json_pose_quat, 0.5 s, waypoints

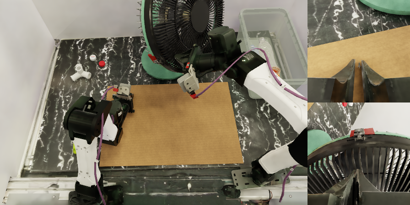R 360 -46 302, 36 82 -45, 24 38 89, 0. L 414 147 24, 92 -36 -15, -37 -93 -1, 8. Camera -171 63 942, 50 -1 -86, -11 -99 -5
{"right": {"position": [0.360, -0.046, 0.302], "rotation": [0.093, 0.204, 0.826, 0.517], "gripper": 0.000}, "left": {"position": [0.414, 0.147, 0.024], "rotation": [0.119, 0.746, -0.144, 0.640], "gripper": 0.008}}

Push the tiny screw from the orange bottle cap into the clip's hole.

{"right": {"position": [0.360, -0.047, 0.302], "rotation": [0.093, 0.205, 0.826, 0.517]}, "left": {"position": [0.414, 0.147, 0.020], "rotation": [0.123, 0.747, -0.144, 0.638], "gripper": 0.007}}
